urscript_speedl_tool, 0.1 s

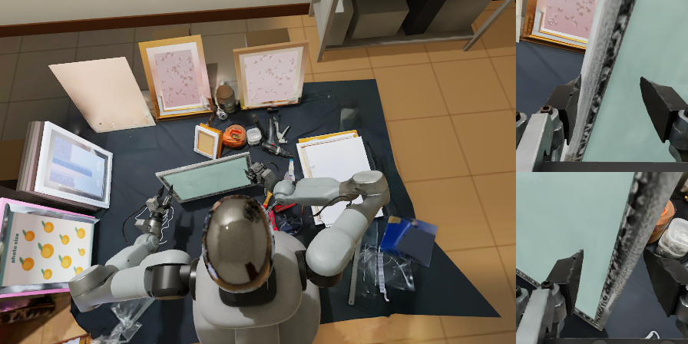R -67 1340 485, -55 58 60, 71 -5 70, 49. L -466 1360 390, 16 21 97, 94 -32 -9, 48. Camera 1605, -1 95 32, 100 2 0

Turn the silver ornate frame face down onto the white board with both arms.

speedl(in_tool([0.037, 0.007, -0.026, -0.20, 0.36, -0.41]), a=5) # right
rq_move(129) # right
speedl(in_tool([0.042, 0.003, -0.007, -0.11, 0.37, 0.21]), a=5) # left
rq_move(130) # left
